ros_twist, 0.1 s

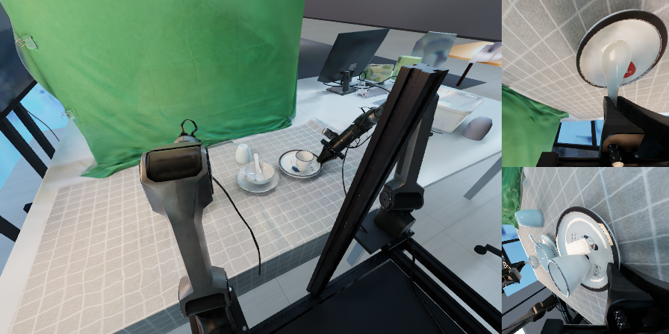R 341 -305 35, 19 60 -78, -28 -73 -62, 9. L 360 325 94, 25 41 -88, -89 46 -4, 14. Camera -189 281 602, 70 -32 -64, -42 -91 0

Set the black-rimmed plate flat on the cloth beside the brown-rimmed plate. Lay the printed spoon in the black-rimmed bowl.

right_twist: {linear: {x: -0.007, y: 0.002, z: 0.000}, angular: {x: 0.00, y: 0.00, z: 0.00}}
right_gripper: {position: 0.000}
left_twist: {linear: {x: 0.000, y: -0.005, z: -0.003}, angular: {x: 0.00, y: 0.00, z: 0.00}}
left_gripper: {position: 0.000}
